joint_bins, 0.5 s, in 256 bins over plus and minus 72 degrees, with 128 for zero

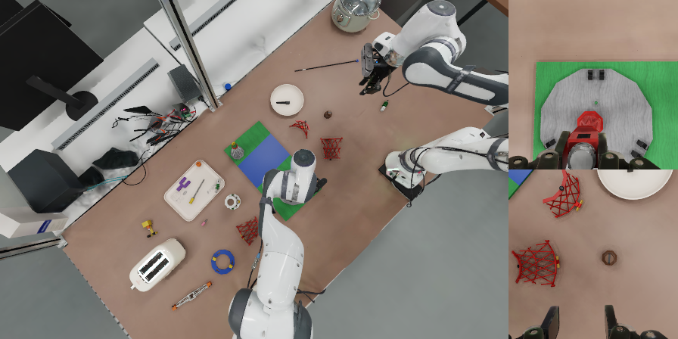R joints -11 -23 13 -130 13 108 -45, 439 -459 348, -1 13 -99, 69 -72 -10, 42. L joints -33 25 -27 -101 -1 117 124, 311 -4 178, -26 -1 -97, 1 100 -2, 24. Camera 409 205 1181, 10 -9 -99, -68 -74 0

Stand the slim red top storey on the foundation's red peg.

128 128 128 128 128 128 128 126 128 129 128 128 128 128 128 0
